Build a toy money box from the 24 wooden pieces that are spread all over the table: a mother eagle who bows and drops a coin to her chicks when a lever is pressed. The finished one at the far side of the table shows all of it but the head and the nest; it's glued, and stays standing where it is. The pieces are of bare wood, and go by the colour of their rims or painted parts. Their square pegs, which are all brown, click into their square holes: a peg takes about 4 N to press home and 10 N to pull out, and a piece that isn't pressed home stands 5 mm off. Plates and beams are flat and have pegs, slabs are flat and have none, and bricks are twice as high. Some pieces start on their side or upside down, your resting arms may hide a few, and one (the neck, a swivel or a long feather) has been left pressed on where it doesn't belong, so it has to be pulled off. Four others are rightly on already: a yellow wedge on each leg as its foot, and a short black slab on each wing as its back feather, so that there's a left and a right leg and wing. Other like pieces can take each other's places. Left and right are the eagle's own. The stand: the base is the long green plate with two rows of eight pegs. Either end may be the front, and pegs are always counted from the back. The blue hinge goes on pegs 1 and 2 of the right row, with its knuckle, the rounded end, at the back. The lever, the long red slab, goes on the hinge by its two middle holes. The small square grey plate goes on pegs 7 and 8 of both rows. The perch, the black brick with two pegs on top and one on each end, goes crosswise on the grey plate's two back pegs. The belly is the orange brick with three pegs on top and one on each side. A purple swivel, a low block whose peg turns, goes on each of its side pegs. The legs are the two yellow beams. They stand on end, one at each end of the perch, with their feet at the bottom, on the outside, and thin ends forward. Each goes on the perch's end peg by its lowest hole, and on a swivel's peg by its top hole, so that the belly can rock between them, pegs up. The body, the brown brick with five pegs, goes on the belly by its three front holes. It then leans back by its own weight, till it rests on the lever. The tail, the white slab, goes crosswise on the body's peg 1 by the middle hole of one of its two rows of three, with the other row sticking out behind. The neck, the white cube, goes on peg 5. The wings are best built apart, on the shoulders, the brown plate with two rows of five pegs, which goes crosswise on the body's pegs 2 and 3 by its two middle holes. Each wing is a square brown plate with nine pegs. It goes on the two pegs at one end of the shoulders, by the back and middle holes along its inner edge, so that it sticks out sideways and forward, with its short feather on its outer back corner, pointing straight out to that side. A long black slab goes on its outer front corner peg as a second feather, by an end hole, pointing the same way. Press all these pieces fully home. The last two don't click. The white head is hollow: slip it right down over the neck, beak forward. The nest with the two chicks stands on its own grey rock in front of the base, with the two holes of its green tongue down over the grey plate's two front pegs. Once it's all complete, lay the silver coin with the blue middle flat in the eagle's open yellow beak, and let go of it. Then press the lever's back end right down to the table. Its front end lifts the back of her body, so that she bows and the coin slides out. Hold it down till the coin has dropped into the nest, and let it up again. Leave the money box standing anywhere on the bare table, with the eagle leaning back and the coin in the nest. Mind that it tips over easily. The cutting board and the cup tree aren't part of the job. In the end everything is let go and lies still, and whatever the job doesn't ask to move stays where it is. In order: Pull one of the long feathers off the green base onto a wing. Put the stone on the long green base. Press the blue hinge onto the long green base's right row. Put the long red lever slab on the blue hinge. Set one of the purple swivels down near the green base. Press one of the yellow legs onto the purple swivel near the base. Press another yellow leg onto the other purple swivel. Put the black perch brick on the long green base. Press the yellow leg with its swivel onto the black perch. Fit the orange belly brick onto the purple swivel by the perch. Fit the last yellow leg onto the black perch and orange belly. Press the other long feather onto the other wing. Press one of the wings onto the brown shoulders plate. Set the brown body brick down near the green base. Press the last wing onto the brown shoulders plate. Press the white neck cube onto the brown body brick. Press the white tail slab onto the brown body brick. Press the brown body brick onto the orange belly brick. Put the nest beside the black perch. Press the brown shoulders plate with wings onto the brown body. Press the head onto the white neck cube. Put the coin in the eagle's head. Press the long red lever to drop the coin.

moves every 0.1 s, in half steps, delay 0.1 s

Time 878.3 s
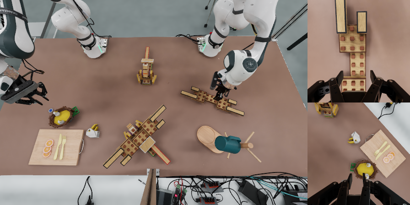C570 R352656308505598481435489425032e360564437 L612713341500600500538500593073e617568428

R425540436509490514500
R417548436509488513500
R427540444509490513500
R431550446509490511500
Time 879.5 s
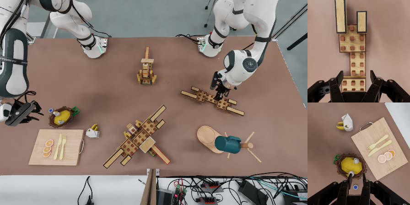C570 R331679292501600493451495413032e373580405 L612713340500600500538500593073e617568428

R459568472508490504500
R463564472508490502500
R465560474506492502500
R469546478506494502500
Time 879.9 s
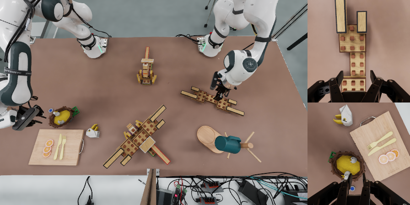C570 R328687290501600496455497411032e372586399 L612713340500600500538500593073e617568428

R471540480504494502500
R475534485504496502500
R479532487
R479530487502496500500
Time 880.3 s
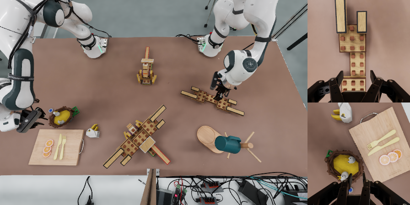C570 R327694288500600499457499410032e371590395 L612713340500600500538500593073e617568428

R479530487
R477530487
R475530487502498502500
R475526487
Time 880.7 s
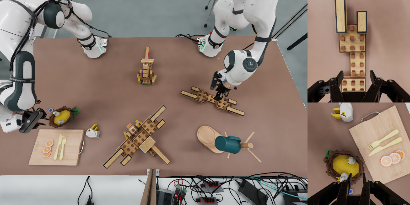C570 R327696288501600500458500409032e371591394 L612713340500600500538500593073e617568428

R477520485
R477516485
R477512487
R477512487
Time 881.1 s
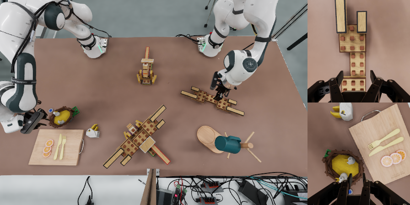C570 R326698288501600500459501409032e370592393 L612713340500600500538500593073e617568428

R477512489
R478512491
R486510493
R494506494
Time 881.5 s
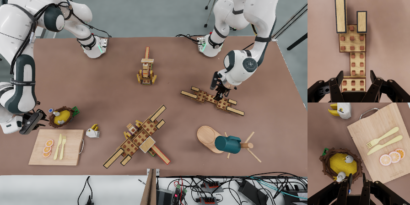C570 R324699287500600500459500409032e370593392 L612713340500600500538500593073e617568428

R502500496
R504496498
R504496502
R502496504
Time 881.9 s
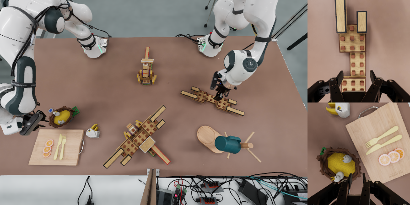C570 R323700286499600500459500409032e369594391 L612713340500600500538500593073e617568428

R502498506
R502498506
R502498506
R502498506
R502498506
R502498506
R502498506
R502498506
R502498506
R502498506
R502498506
R502498504
R502496504
R504496502
R504496502
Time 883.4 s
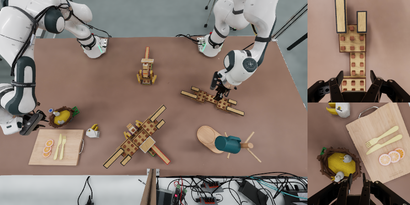C570 R323700286500600500459500409032e369594391 L612713340500600500538500593073e617568428

hold
hold
hold
hold
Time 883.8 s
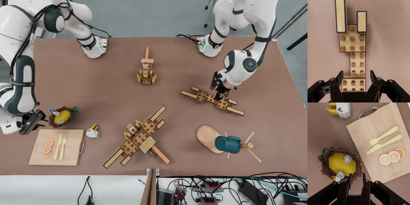C570 R324699287500600500459500409032e369594392 L612713340500600500538500593073e617568428

hold
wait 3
R496526498
R496548496
R496552494
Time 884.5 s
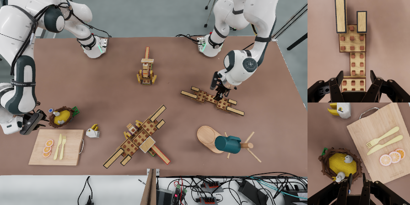C570 R324700287500600501459501409032e369594391 L612713340500600500538500593073e617568428

R495560488
R491560482
R487558479
R485552479
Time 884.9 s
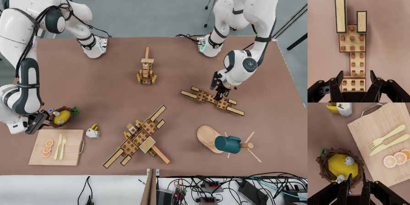C570 R325705288500600501459501409032e370595391 L612713340500600500538500593073e617568428

R487546479
R487540479
R489536477
R489534477
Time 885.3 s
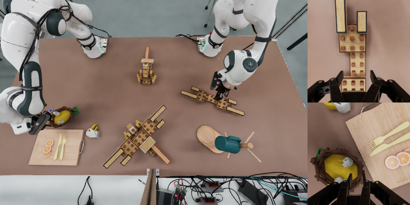C570 R325710288500600502459502409032e369597389 L612713340500600500538500593073e617568428

R489536477
R489538477
R487532477
R487528479
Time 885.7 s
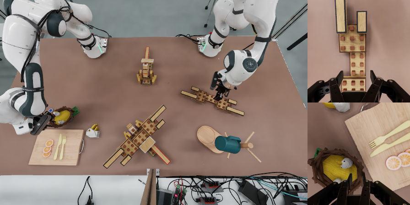C570 R325712288500600502458502409032e369598389 L612713340500600500538500593073e617568428

R487522479
R489518477
R489518477
R489518477
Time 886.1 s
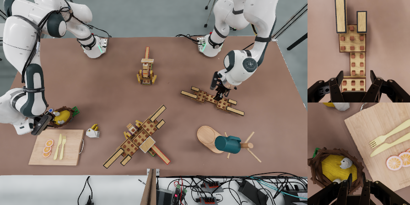C570 R325713288500600502458501409032e369598388 L612713340500600500538500593073e617568428

R489518479
R491514484
R495508486
R499502490
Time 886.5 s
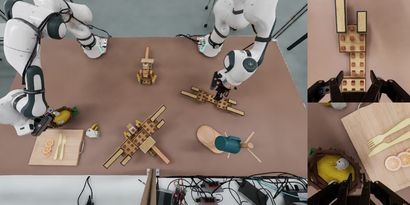C570 R323716287500600500458500409032e368600387 L612713340500600500538500593073e617568428

R502496496
R502494500
R502494504
R502496506
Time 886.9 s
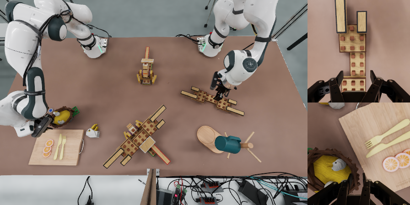C570 R323716285499600500459499409032e368602386 L612713340500600500538500593073e617568428

R502496508
R502496508
R502496508
R502496508
R502496508
R502496506
R502496506
R502496504
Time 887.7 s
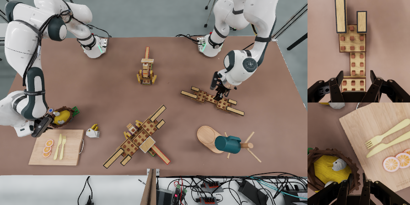C570 R323716285500600500459500409032e368602386 L612713340500600500538500593073e617568428

R502496504
R502496504
R502496504
R500498504
R500500504
R500502504
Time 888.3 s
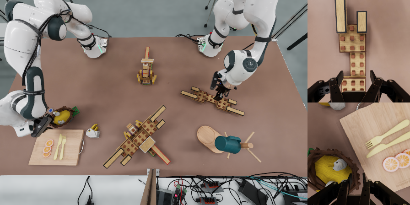C570 R323715285500600500459500409032e368601386 L612713340500600500538500593073e617568428

R500502504
hold
hold
hold
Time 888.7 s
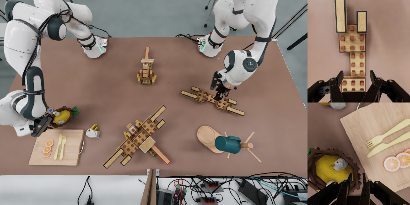C570 R323716286500600500459500409032e368601386 L612713341500600500538500593073e617568428

hold
R500500498500500500468
R500500500500500500468
R500500500500500500469
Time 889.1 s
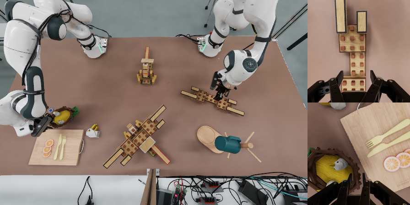C570 R323715286500600500459500409023e368601387 L612713341500600500538500593073e617568428

R500500500500500500485
R500502500500500500491
R500502500500500500490
R500502500500500500491
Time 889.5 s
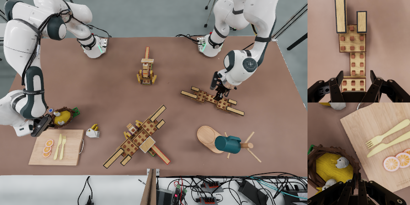C570 R323715286500600500459500409010e368600387 L612713341500600500538500593073e617568428

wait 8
R500496500
R500490500
R500476500
R500462500
R504438504
R508414508502498500491
R521382523502494498490
R532358534504492496491
R548346547504490494491
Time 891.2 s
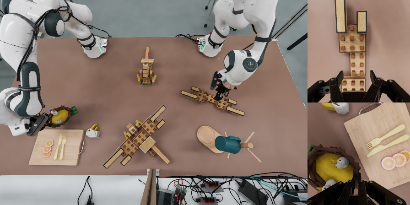C570 R324707286501600500461500408010e367596390 L612713341500600500538500593073e617568428

R561340557504488494491
R573348566502488494491
R580356570502488494491
R594372575502488494491
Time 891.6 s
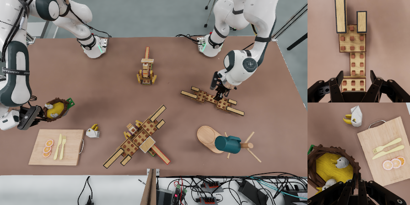C570 R333686292504600502468503405010e367584400 L612713341500600500538500593073e617568428

R602386575502490494491
R601412567502492496491
R595434561502494498491
R587450555502494500491
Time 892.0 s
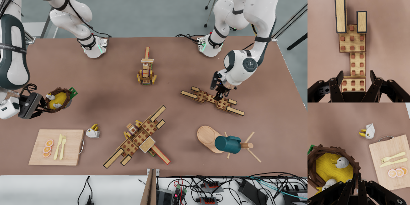C570 R348671301508600503476505403010e368574413 L612713341500600500538500593073e617568428

R556466539
R556474533500498500491
R558478531500498500491
R570478532500498500491
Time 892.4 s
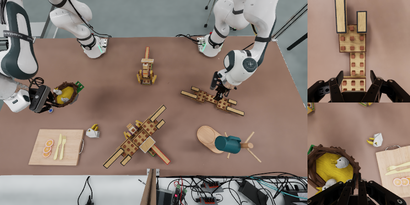C570 R360669308510599505482507402010e368570420 L612713341500600500538500593073e617568428

R555478523
R561478519496500502491
R563482517496498502491
R573484520496498502491
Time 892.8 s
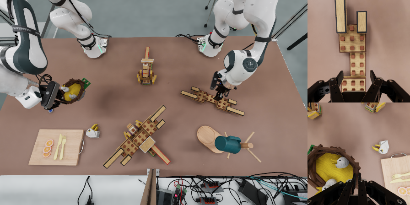C570 R371669312511599507486508401010e369569424 L612713341500600500538500593073e617568428

R555484515
R559486513494500504491
R562486511494498504491
R571488514494496502491
